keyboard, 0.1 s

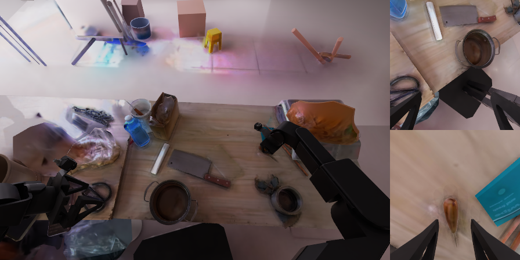R 346 713 287, 0 100 -2, 75 1 66, 42. L -290 484 53, 50 84 19, 77 -34 -53, 92. Base. Camera 745, 0 88 47, 100 -1 0

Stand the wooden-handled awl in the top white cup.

R> r3 w2 L> x1
